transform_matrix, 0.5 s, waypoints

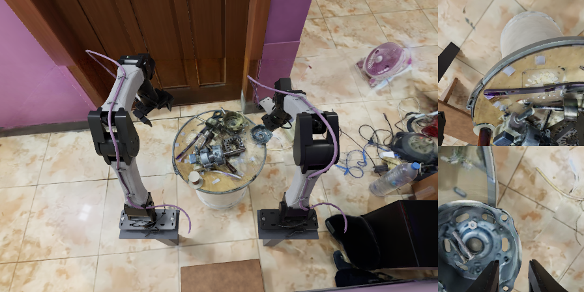R 369 -211 70, 19 15 -97, 56 -83 -2, 19. L 352 217 170, -8 -12 -99, 73 -69 3, 89. Camera -181 -27 968, 45 2 -89, 0 -100 -2
right matrix: 0.808 0.555 0.195 0.369 0.535 -0.831 0.149 -0.211 0.245 -0.016 -0.969 0.070; gripper: 0.019
left matrix: 0.683 0.726 -0.080 0.352 0.716 -0.687 -0.124 0.217 -0.145 0.027 -0.989 0.170; gripper: 0.089

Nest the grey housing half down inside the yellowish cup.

right matrix: 0.808 0.556 0.195 0.371 0.540 -0.831 0.136 -0.212 0.238 -0.005 -0.971 0.056; gripper: 0.020
left matrix: 0.682 0.727 -0.079 0.352 0.717 -0.686 -0.125 0.217 -0.145 0.028 -0.989 0.170; gripper: 0.090
